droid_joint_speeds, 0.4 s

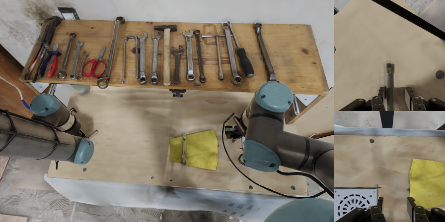R joints 77 -78 134 -147 -90 -14, 432 -270 154, 1 0 -100, -2 100 0, 42. L joints 80 -53 133 -169 -90 32, 442 359 17, 0 0 -100, 67 74 0, 38. Camera 171 -71 893, 43 8 -90, 9 -100 -5

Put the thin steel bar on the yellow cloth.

[0.00, 0.00, 0.00, 0.00, 0.00, 0.00, 0.52, -0.06, 0.00, 0.03, -0.03, 0.00, -0.06, 0.56]
